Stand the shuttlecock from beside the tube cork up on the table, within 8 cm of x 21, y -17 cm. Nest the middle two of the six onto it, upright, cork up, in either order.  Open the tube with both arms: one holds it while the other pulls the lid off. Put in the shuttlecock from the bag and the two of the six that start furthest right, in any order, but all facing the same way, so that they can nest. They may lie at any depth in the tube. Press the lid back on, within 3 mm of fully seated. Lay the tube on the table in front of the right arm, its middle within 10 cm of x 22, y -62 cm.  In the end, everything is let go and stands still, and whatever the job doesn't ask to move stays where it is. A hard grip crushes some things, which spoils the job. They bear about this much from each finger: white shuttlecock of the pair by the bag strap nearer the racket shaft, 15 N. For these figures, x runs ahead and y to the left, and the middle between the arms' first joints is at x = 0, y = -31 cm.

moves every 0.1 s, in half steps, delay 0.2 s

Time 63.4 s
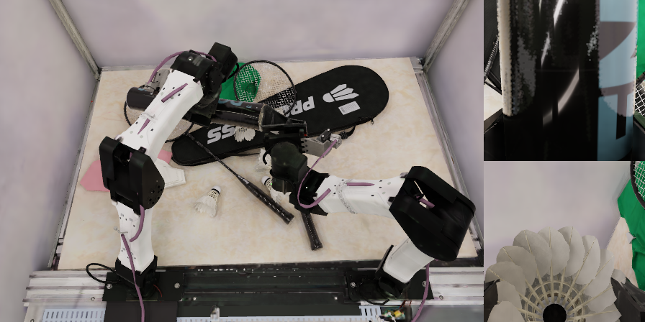C561 R510682384509505599517598494054 L462693395462584539525468592063

hold
hold
hold
hold
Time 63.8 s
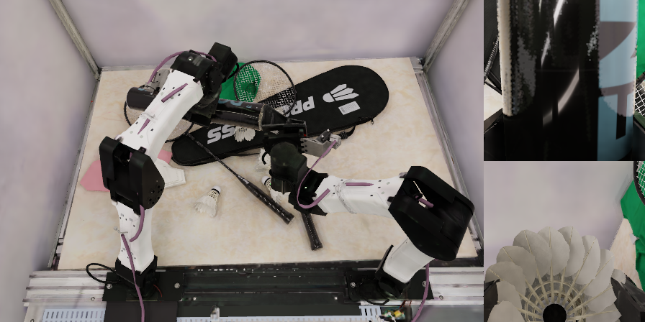C561 R510681384510504599516599494054 L462693395462584539525468592063

hold
R500500500500498498534
R500500500500498498534
R500502500500498498525
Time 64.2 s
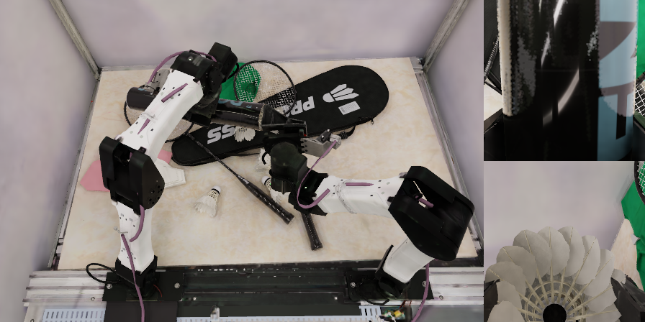C561 R510681384510504599515599494061 L462693395462584539525468592063

hold
hold
hold
hold
